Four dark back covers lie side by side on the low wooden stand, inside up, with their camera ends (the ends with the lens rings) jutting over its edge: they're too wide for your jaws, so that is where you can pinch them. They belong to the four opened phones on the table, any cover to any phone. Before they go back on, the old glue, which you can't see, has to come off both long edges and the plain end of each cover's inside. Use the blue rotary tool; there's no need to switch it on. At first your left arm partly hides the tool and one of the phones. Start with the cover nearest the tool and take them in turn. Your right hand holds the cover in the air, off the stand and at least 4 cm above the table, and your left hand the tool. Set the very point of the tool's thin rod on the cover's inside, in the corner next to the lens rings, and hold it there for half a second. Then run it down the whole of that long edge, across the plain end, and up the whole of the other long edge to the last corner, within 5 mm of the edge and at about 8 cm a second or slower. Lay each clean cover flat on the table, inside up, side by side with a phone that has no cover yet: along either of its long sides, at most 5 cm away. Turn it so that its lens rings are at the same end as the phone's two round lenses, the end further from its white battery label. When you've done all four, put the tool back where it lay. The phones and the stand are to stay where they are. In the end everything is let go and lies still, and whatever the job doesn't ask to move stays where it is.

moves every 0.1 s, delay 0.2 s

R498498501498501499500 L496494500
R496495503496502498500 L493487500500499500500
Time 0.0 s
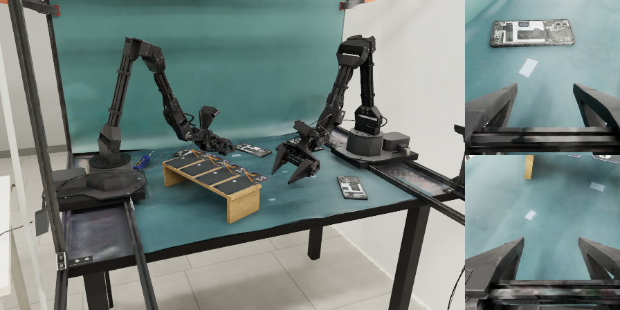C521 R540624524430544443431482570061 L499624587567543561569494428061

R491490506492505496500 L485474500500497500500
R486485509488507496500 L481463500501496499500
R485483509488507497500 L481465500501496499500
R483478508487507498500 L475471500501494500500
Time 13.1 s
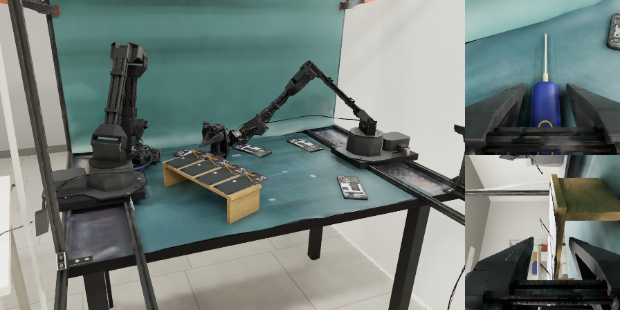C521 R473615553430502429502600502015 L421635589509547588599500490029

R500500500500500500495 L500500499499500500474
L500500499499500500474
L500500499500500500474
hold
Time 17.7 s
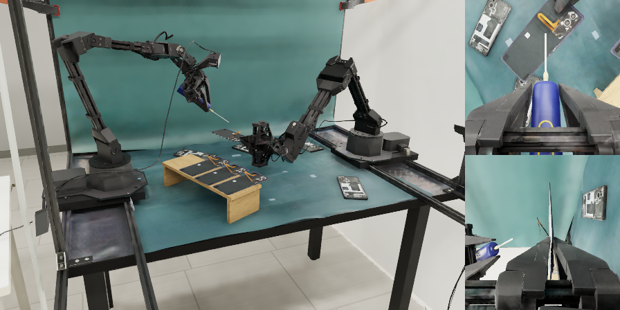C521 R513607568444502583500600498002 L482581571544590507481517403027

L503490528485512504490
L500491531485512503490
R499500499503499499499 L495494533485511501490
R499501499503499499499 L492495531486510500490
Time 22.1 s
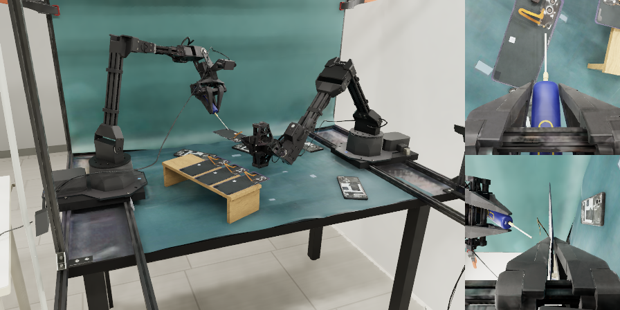C521 R513607568445500584501600500002 L489588579524590463435487425027

L511504485503510501490
L509504485502509501490
L509504486502508501490
L507504488501507501490
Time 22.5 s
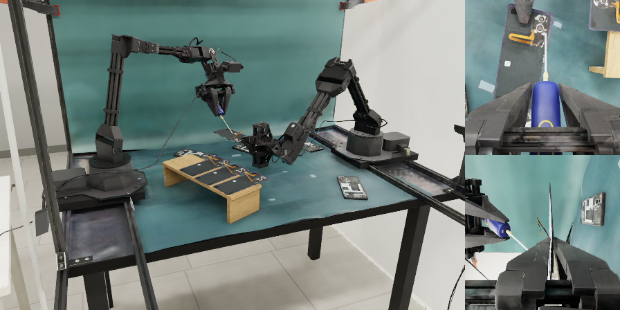C521 R513607568445500584501600500002 L493589574521591464428489432027

L505504491501505501490
L505504491501505501490
L505504491502506502490
L506505490503506502490
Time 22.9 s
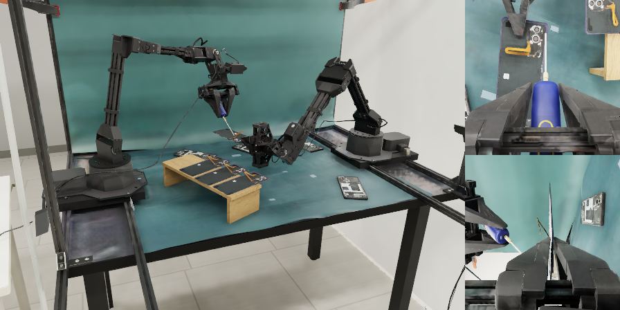C521 R513607568445500584501600500002 L494589572519591464424490436027

L505504492502505501490
L503503494501503501490
L501503497
L500503498
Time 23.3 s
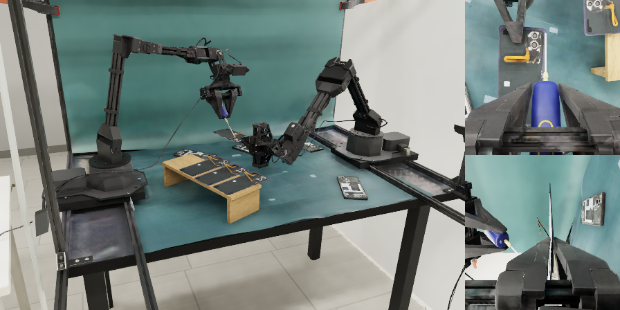C521 R513607568445500584501600500002 L495590570517592466421491439027

L501503497
L501503497
L501503497
L500502498
L499502499
hold
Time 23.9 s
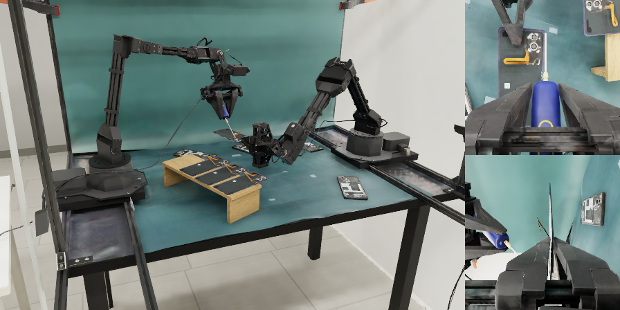C521 R513607568445500584501600500002 L496590570516593466421491439027

L499502500
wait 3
L500502498500497503490
L500503496501493506490
L501504493502490509490
L502504492503489510490
L502503493503490509490
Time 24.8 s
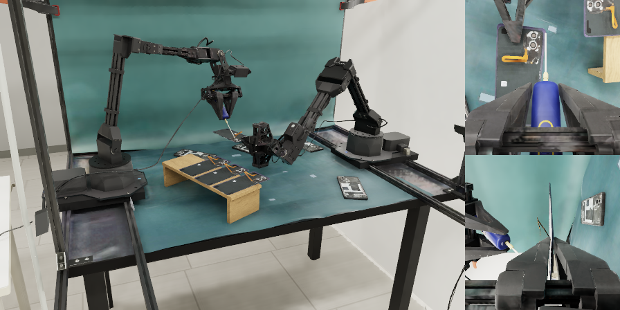C521 R513607568445500584501600500002 L495591569513594468427487433027

L502503495503491507490
L501502498502495504490
hold
hold
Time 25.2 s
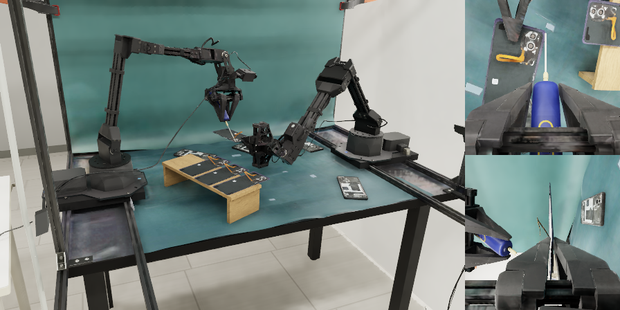C521 R513607568445501584501600500002 L496592567508595471436482425027

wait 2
L501500500500499501490
hold
L501501500500499500490
hold
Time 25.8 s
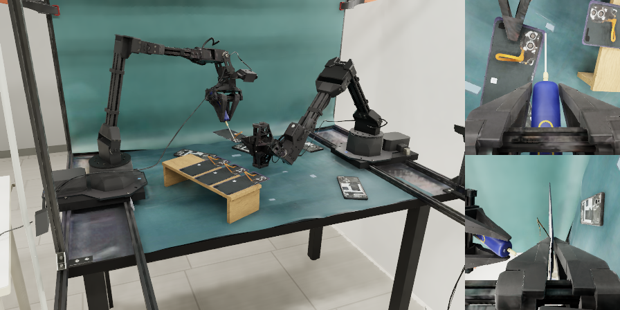C521 R513607568445501584501600500001 L496592566507596471437482424027

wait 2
L499500504500498500490
L496501507
L493500512501500500490
L489501517502501499490
L486501522502501499490
L484501523501501499490
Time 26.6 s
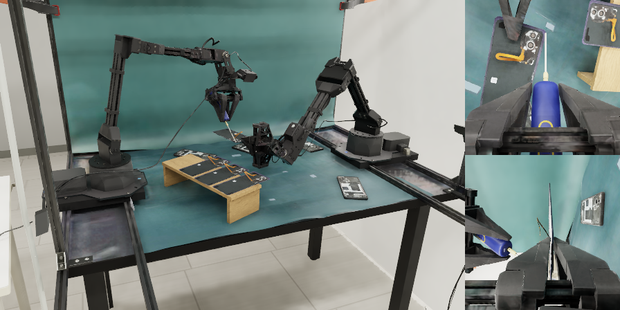C521 R513607568445500583501600500001 L495592568507596472436483425027

L484501522501500499490
L484501521
L485500519501497500490
L485500519501496500490
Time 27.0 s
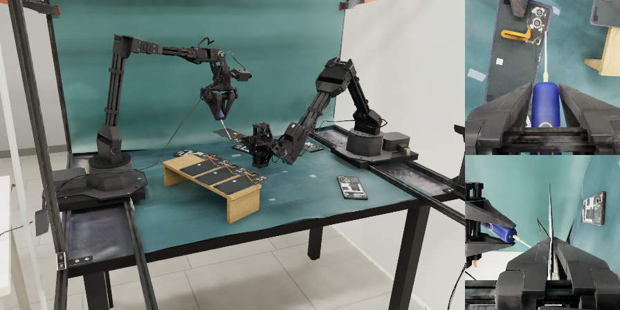C521 R513607567445500583501600500001 L491592575508596474435485425027

L484501518500495500490
L484501519500494500490
L484501518500493501490
L484501517500493501490
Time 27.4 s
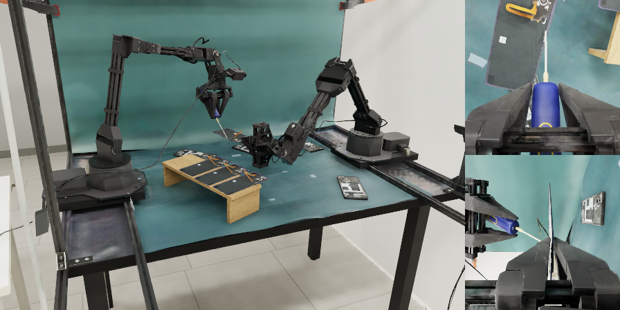C521 R513607568445500584501600500001 L486592581509597476440486421027

L484500516500492501490
L483501516500491501490
L483501516499490501490
L483500516499489502490
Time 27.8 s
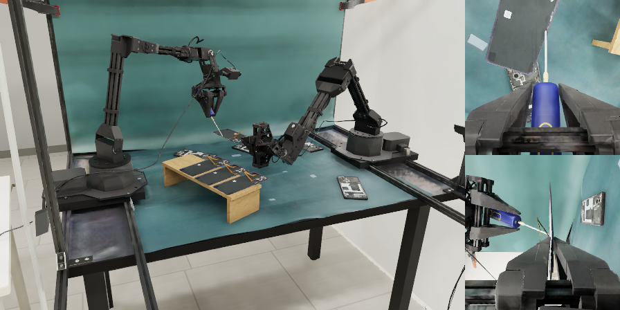C521 R513607568445500584501600500001 L481592586509597477447485417027

L482500515499488502490
L483500514499487502490
L488500510499491501490
L489500509499492501490
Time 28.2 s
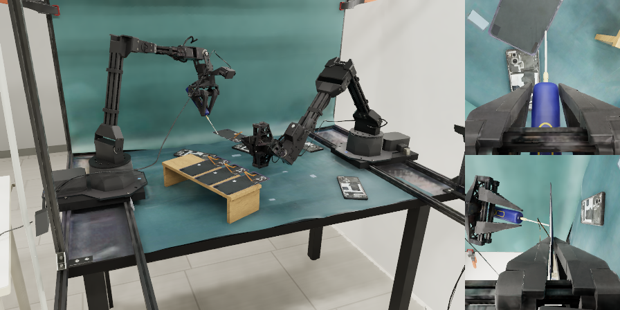C521 R513607568445501584501600500002 L477593590510597477458484411027

L489500509499492501490
L491500508499493501490
L491500508500493500490
L491499507500493500490
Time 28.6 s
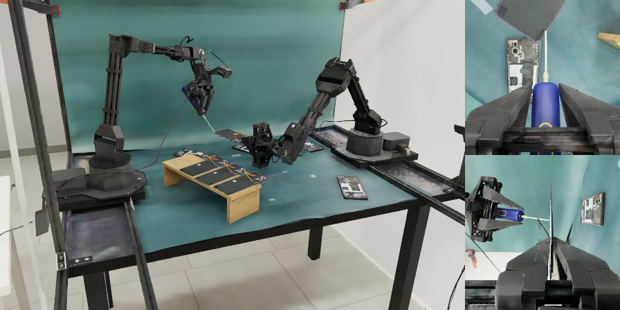C521 R513607568445501584501600500002 L474593592510597478466482408027

L492499506500494500490
L493499505499495500490
L493499504499496500490
L496499502
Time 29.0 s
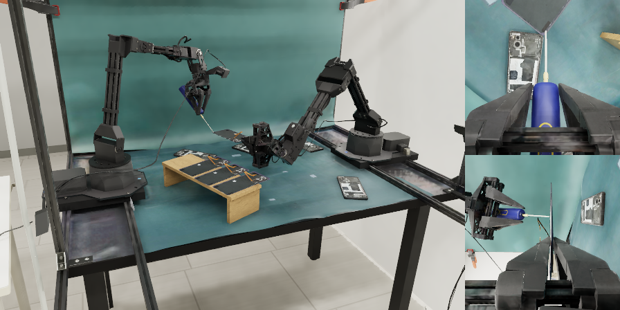C521 R513607568445501584501600500002 L472593594511597478471482406027

L499499500500499500490
hold
hold
hold
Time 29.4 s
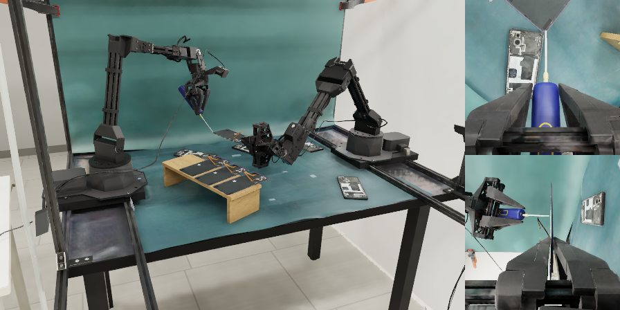C521 R513607568445501584501600500002 L472593594511597478472482406027

hold
L502499500
L505500499501500500490
L507500501503500499490
L509500503503499498490
L510500504504498497490
L511500505504497497490
L513500506505497497490
